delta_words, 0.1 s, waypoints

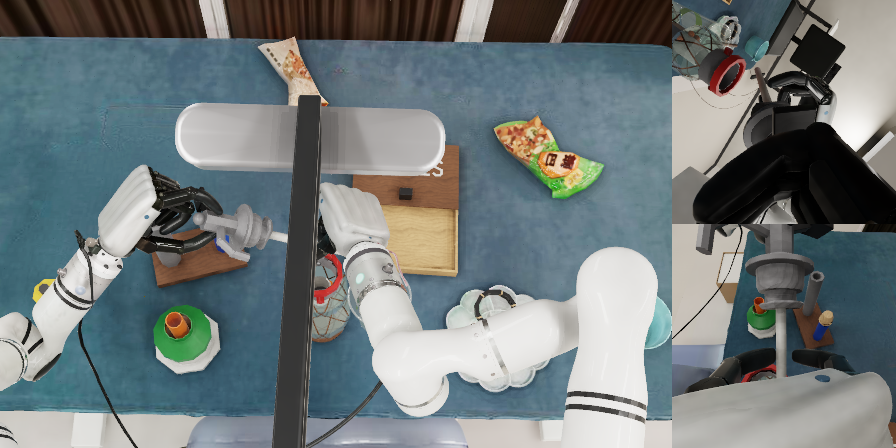R -53 941 407, -72 69 0, 0 0 100, 16, tips 2 102 114, -13 119 145, -18 70 92, -34 75 80, -51 77 69. L -150 880 403, 97 21 -10, 24 -81 54, 24, tips -2 98 117, 17 122 145, 20 69 88, 37 74 78, 53 77 69. Camera 1209, 0 91 42, 100 0 0

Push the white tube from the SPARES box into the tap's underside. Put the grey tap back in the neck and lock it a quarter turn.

R right 21 up 19 away 2 tipaway 0 open 6t500500500i500499500 L left 1 tipaway 0 close 17t500500501
